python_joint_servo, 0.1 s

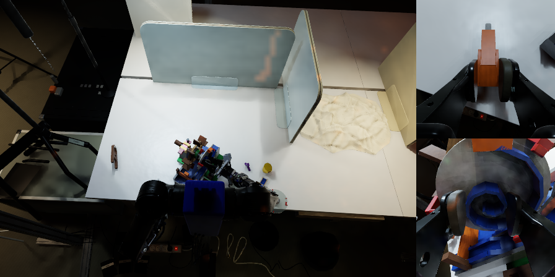R joints 21 22 -60 51 53 42 30, 307 2 127, 52 86 0, 66 -40 -64, 43. L joints 27 -22 20 86 -37 27 -6, 172 231 36, 73 21 -65, 29 -96 1, 22. Camera -200 -13 1278, 48 1 -88, 4 -100 1
right.servo_j([0.371, 0.390, -1.055, 0.888, 0.934, 0.739, 0.521])
right.gripper.move(0.043)
left.servo_j([0.465, -0.380, 0.347, 1.499, -0.648, 0.470, -0.101])
left.gripper.move(0.022)

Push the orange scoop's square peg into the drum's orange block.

right.gripper.move(0.029)
left.servo_j([0.510, -0.470, 0.351, 1.783, -0.605, 0.617, 0.107])
left.gripper.move(0.009)
